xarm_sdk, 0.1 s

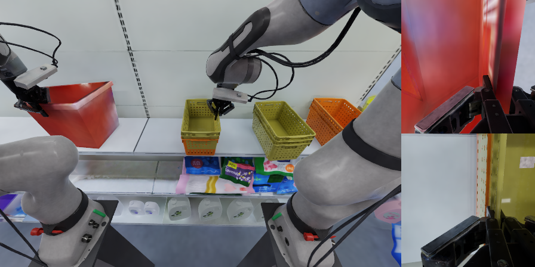R 421 -115 149, -5 18 -98, 0 98 18, 6. L 337 598 233, 3 -1 -100, -100 8 -3, 15. Camera -208 -53 638, 73 2 -69, 2 -100 -1
right.set_servo_cartesian([421.5, -115.2, 149.0, 169.6, -2.7, -179.6])
right.set_gripper_position(55)
left.set_servo_cartesian([336.9, 597.6, 233.0, -178.2, -0.5, -94.8])
left.set_gripper_position(149)

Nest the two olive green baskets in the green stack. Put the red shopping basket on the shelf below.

right.set_servo_cartesian([421.6, -116.8, 160.6, 170.0, -3.2, -179.6])
right.set_gripper_position(0)
left.set_gripper_position(0)
